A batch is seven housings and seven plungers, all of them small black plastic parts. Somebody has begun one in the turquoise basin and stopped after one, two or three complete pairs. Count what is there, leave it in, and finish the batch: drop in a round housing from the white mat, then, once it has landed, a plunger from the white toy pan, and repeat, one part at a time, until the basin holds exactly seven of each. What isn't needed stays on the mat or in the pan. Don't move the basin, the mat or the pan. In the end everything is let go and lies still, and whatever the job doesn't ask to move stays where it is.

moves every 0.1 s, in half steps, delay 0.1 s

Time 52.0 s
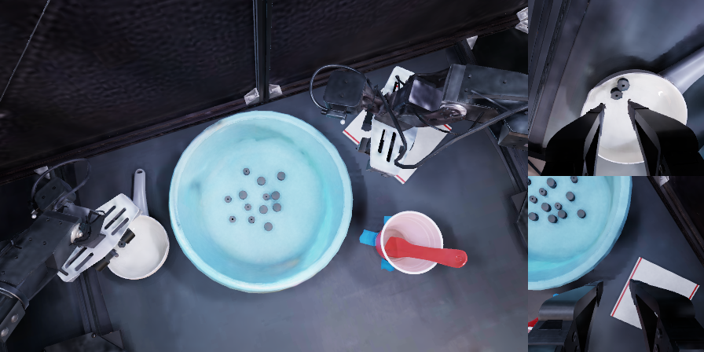C579 R541653298477597505466497406029 L436683258492600495568509573022

L503496505
hold
hold
hold
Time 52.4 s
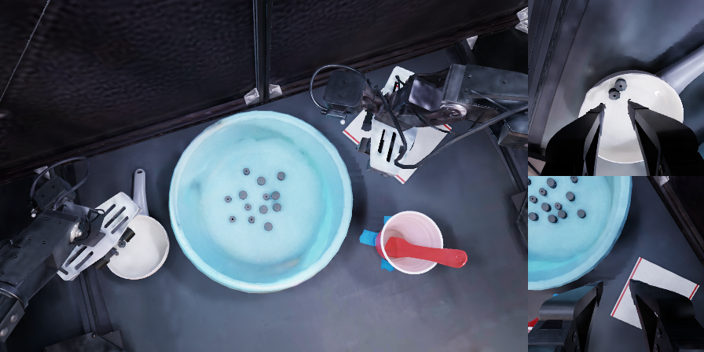C579 R541653298477597505466497406029 L436682259492600496568508573022

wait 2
L502510501
L501522503
L502528501
L501532496
L499530491
L498526487
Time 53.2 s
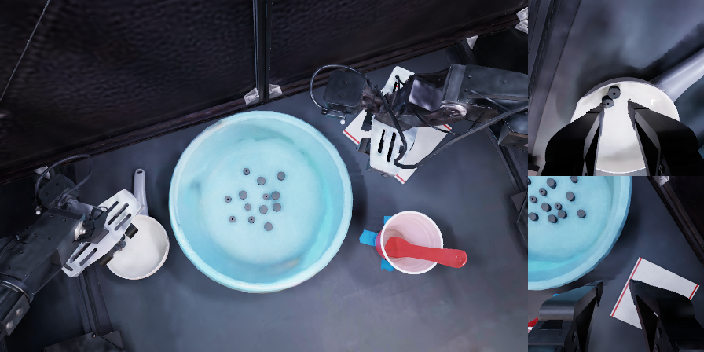C579 R541653298477597505466497406029 L437685261493600498568507573022

L498520487
L498516487
L498514487
L498514487
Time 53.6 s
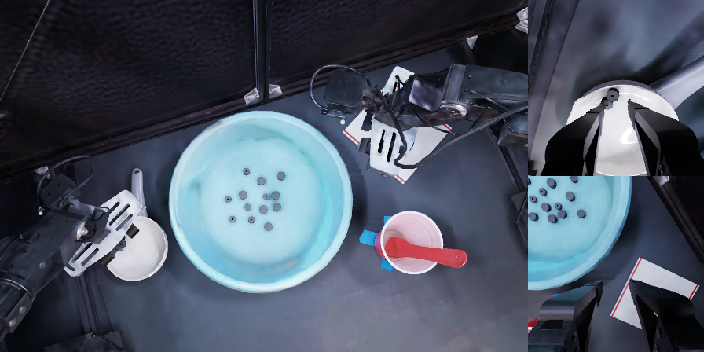C579 R541653298477597505466497406029 L437686261493600498567506574022

L498514487
L498514487
L500512487
L501512490
L506514489496502501493
L508512490497502501493
L508512490497502501495
L508512490
L508512490496502501489
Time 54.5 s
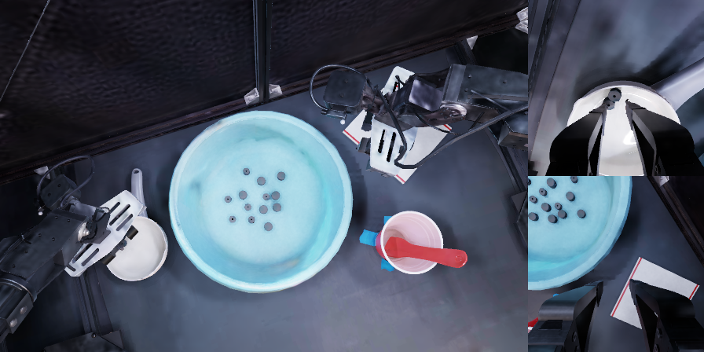C579 R541653298477597505466497406029 L437686261492600498567507573017

L507512492496502499490
L509512492496502499495
L510512495
L509512492
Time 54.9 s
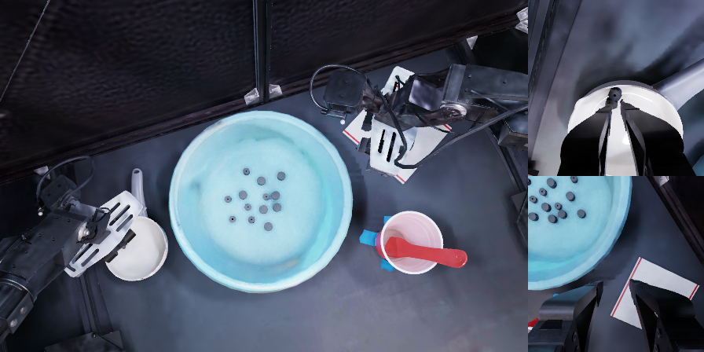C579 R541653298477597505466497406029 L437686261492600498567507573006

L508512494
L509512492
L507512492
L509512492
L509512492
L509512492
L507512492
L507512492
L507512492
L507512492
L507512492
L507512492
L509512492
L509512492
L507512492
L507512492
L506502496
L503492499
L503486499498496499521
L502484501501490498521
L501486503505486497513
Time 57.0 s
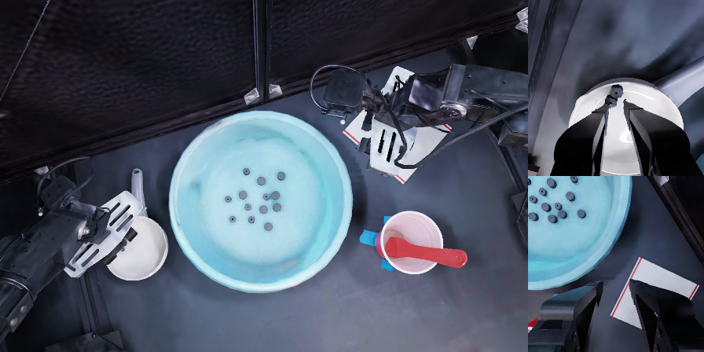C579 R540653298477597505466497406029 L437686260492600496566508574018

L501490503505484497500
L500494500503490499500
L499498497
L497498497
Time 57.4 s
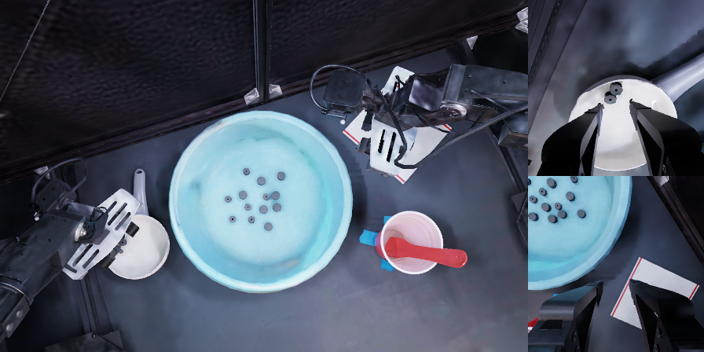C579 R540653298477597505466497406029 L437684261493600497561506579025

L497498497
hold
L497500497
hold
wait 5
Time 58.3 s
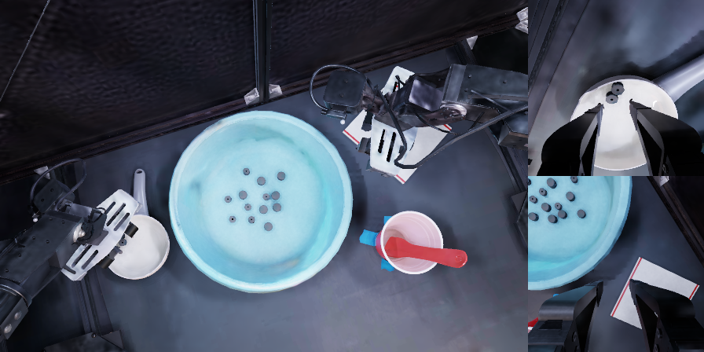C579 R540653298477597505466497406029 L437684260493600497561506579025

hold
L501500496497496516500
L502500488492490531500
L507500492493496527500
L508500501498504514500
L504502506
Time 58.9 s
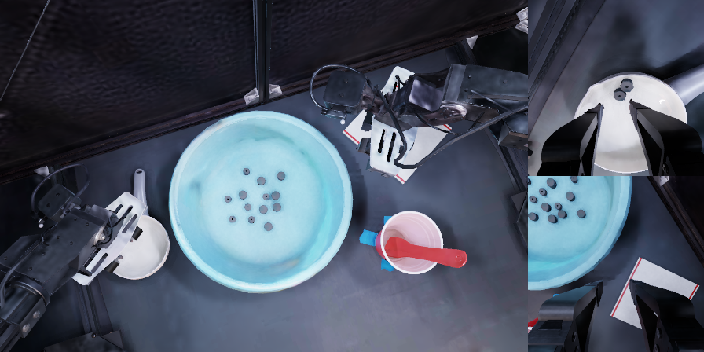C579 R540653298477597505466497406029 L437684258481598493554516582025

L501506504
L501510503
L501514503
L500514500
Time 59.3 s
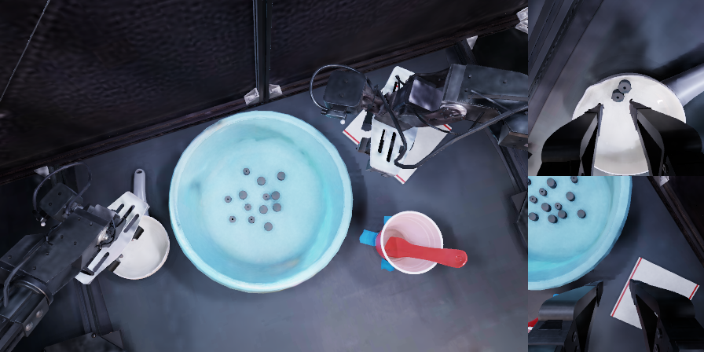C579 R540653298477597505466497406029 L437685259481598494555515582025

L499516497
L497514497
L497514497
L498512499
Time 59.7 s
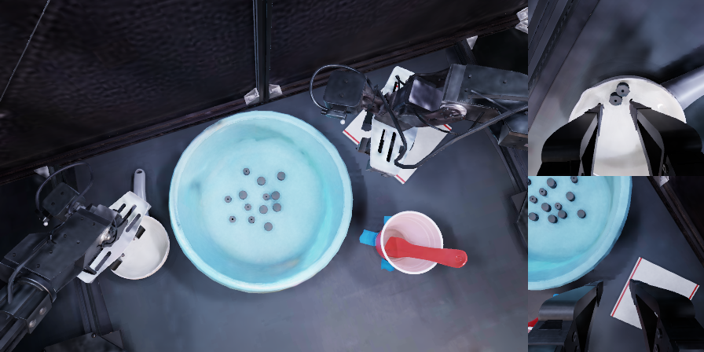C579 R540653298477597505466497406029 L437686259481598495555515582025

L497512497
L497510497
L497508497
L497508497
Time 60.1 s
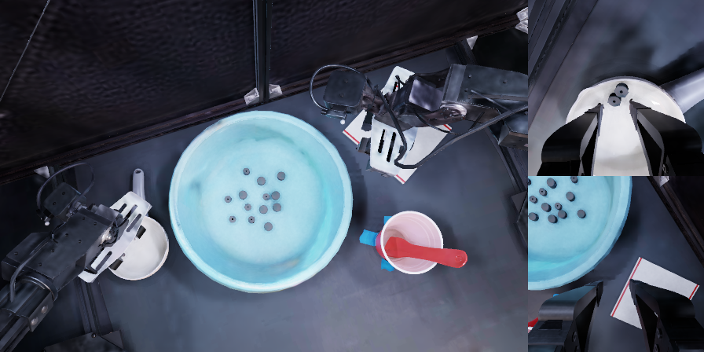C579 R540653298477597505466497406029 L437687259481598495555515582025

L497508497
L497508497
L497506497
L497506497
L497506495
L497506497
L499506497
L497506497
L497506497
L497506497
L497506497
L497506497
L497506497
L499500497
L498490499
L498492499494516498500
L501494503492534493500
L502494507494546487500
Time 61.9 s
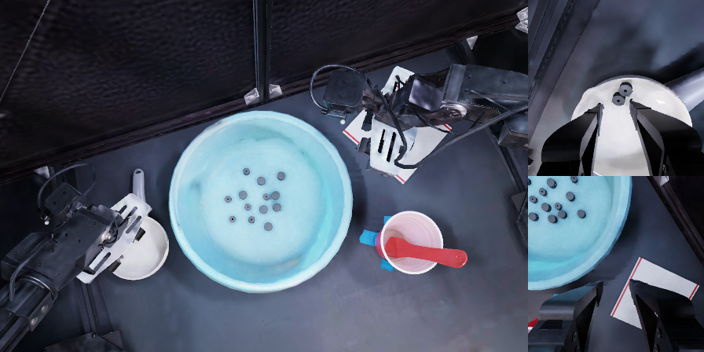C579 R540653298477597505466497406029 L437687258480598493560518578026

L501494509494548485500
L501494509494544487500
L501496509494542487500
L505494510499526491500
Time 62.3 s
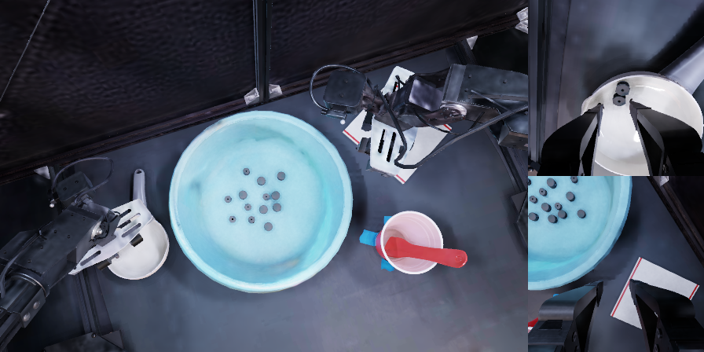C579 R540653298477597505466497406029 L437687258486599492581516556026

L505496510501510496500
L504500508
L504502508
L503506505
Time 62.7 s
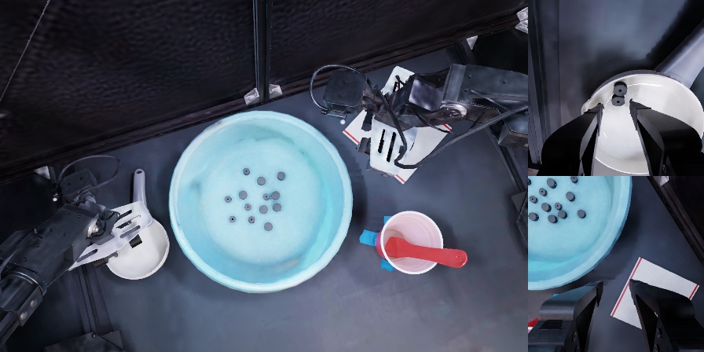C579 R540653298477597505466497406029 L437687258487599492585515550026

L503506505
L501508503
L501510503
L499510502
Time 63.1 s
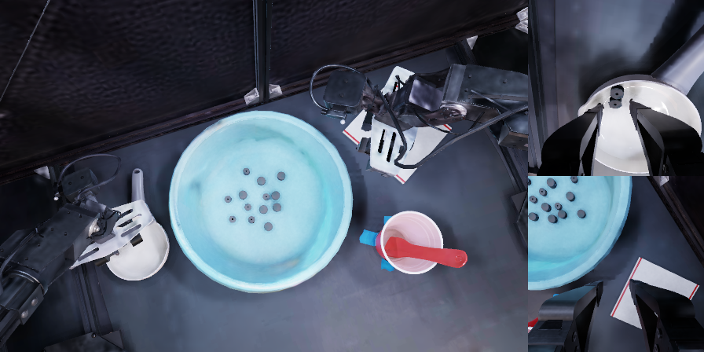C579 R540653298477597505466497406029 L437687259488599493585514550026

L501510503
L499510502
L500510500
L499508502
L499508502
L499508502
L499508502
L499508502
L500508500
L500510500
L499508502
L500508500
L499508502
L500508500
L500510500
L499508502
L500508500
L499508502
L500510500
L500508500501502496495
L500508500503502491495
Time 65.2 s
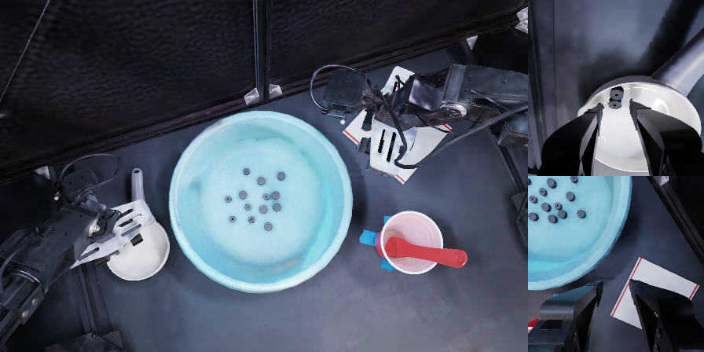C579 R540653298477597505466497406029 L437687259488599494585514550025

L498508499506502489494
L497508497506500489500
L495508496503500492500
L495506496
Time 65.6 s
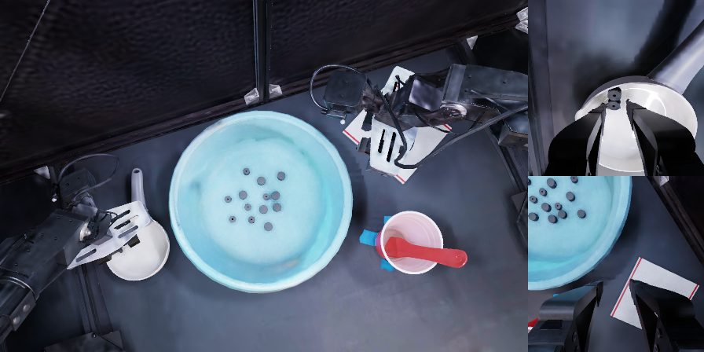C579 R540653298477597505466497406029 L438688259494600497586506550019

L495506496
L495506496
L493506496
L494506498
L495506496
L495506496
L494506498
L494506498
L495506496
L495506496
L495506496
L495506496
L495506496
L493506496
L498506499
L503506499
L504506501
L507506504
L506506502
L506506502
L506506502500502500489
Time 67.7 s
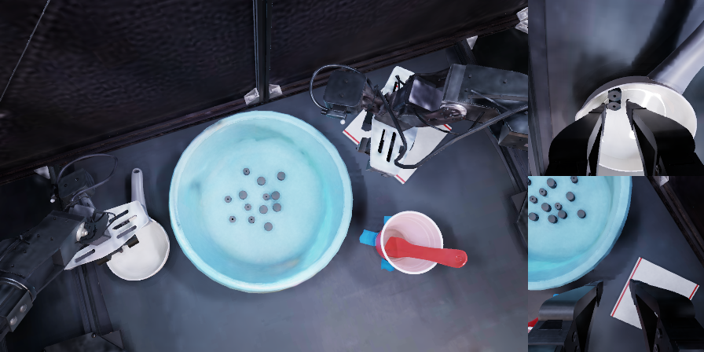C579 R540653298477597505466497406029 L438688259496600498586505550018

L505506504500502500489
L502506501497502501494
L503506499497502501495
L502506501497502501495
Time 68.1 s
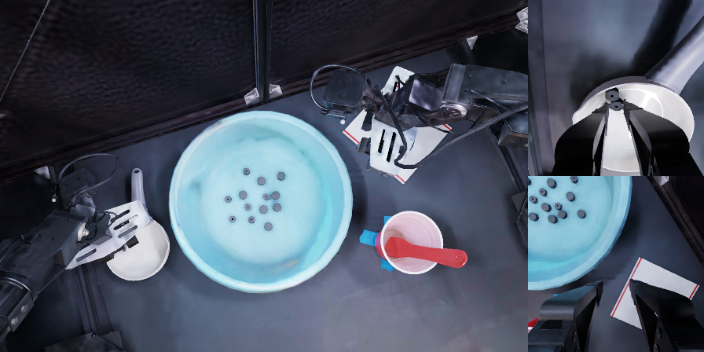C579 R540653298477597505466497406029 L438688260496600498586505550012

L502504501499502502495
L502506501
L503506499
L503504499
L500506500
L502506501
L503506499
L502504501
L502504501
L502506501
L502506501
L501506498
L502504501
L503506499
L502506501
L501506498
L502504501
L502506501
L503506499
L502494501
L502482501
L504460501
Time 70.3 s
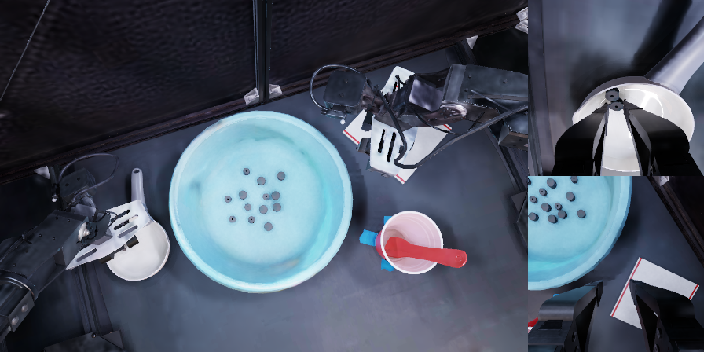C579 R540653298477597505466497406029 L438688259495600497586506550012

L508440509
L529420514504506499490
L548414514505510497490
L578406513505514497490
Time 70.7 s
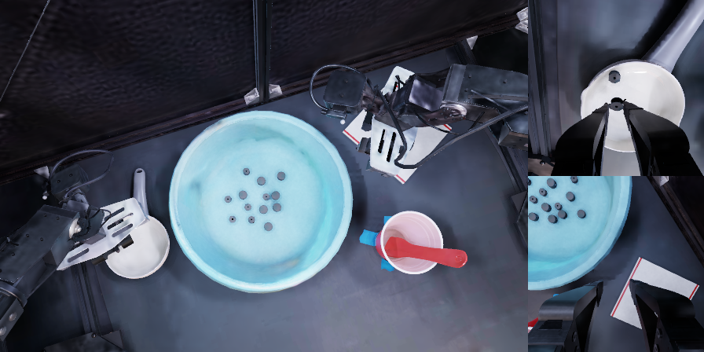C579 R540653298477597505466497406029 L439679259495600496587507550012

L593398512505514497490
L608404510505516497490
L614410512507518498490
L610440511506516496490
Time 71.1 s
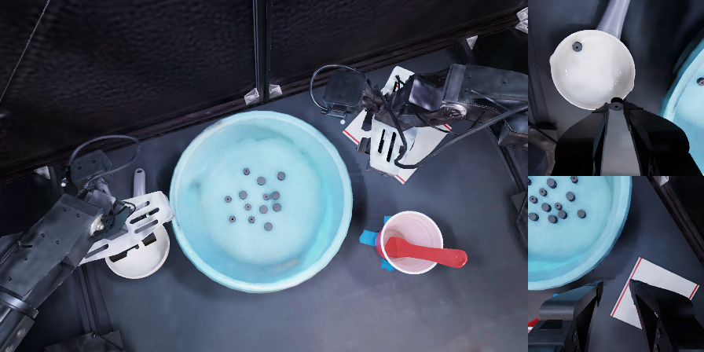C579 R540653298477597505466497406029 L454663260495600497590506544012

L604468509505514497490
L580492507503510499490
L561500505503510499490
L535500507503506499490
